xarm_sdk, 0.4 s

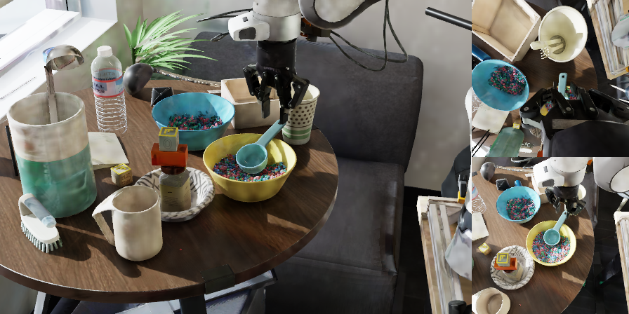R 446 -11 107, -1 0 -100, -88 48 1, 39. Camera 361 1142 730, 12 -84 -53, -99 -14 0
arm.set_servo_cartesian([445.6, -11.1, 107.1, 179.6, -0.3, -118.4])
arm.set_gripper_position(379)

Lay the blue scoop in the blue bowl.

arm.set_servo_cartesian([441.8, -14.1, 86.8, 180.0, 0.0, -116.8])
arm.set_gripper_position(386)
